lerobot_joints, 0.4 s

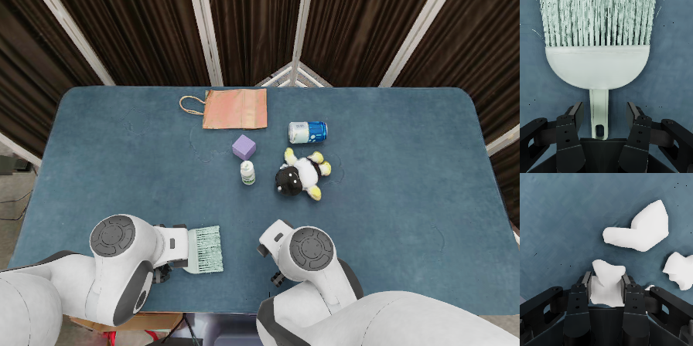R joints 20 2 7 -167 -1 170 -64, 300 -95 38, 1 1 -100, 73 -68 0, 31. L joints 4 -1 -8 -172 6 172 25, 310 224 37, 2 2 -100, -99 -16 -2, 50. Camera 225 -20 849, 38 2 -93, 4 -100 0
{"right_j1.pos": 19.7, "right_j2.pos": 1.8, "right_j3.pos": 7.1, "right_j4.pos": -167.3, "right_j5.pos": -1.2, "right_j6.pos": 169.8, "right_j7.pos": -64.2, "right_grip.pos": 37, "left_j1.pos": 3.7, "left_j2.pos": -0.7, "left_j3.pos": -7.6, "left_j4.pos": -171.8, "left_j5.pos": 6.4, "left_j6.pos": 171.8, "left_j7.pos": 25.4, "left_grip.pos": 58}

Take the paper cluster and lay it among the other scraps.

{"right_j1.pos": 19.6, "right_j2.pos": 5.3, "right_j3.pos": 6.4, "right_j4.pos": -165.4, "right_j5.pos": -3.2, "right_j6.pos": 170.8, "right_j7.pos": -63.1, "right_grip.pos": 1, "left_j1.pos": 4.2, "left_j2.pos": 3.0, "left_j3.pos": -7.1, "left_j4.pos": -170.1, "left_j5.pos": 8.3, "left_j6.pos": 173.1, "left_j7.pos": 24.1, "left_grip.pos": 58}
